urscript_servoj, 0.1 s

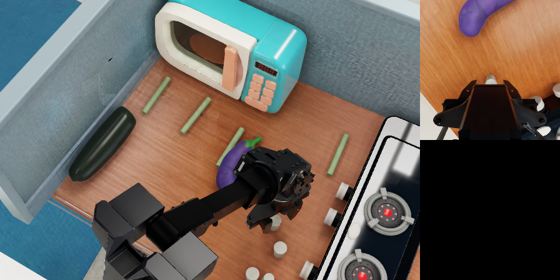R joints -13 18 19 -2 51 -74, 317 -76 43, 0 0 -100, 88 -48 1, 38. Camera -11 -160 857, 42 25 -87, 51 -86 0
servoj([-0.2285, 0.3198, 0.3262, -0.0268, 0.8949, -1.2877])
rq_move(82)

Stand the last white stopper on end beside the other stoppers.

servoj([-0.2357, 0.3336, 0.3386, -0.0275, 0.8678, -1.2849])
rq_move(80)
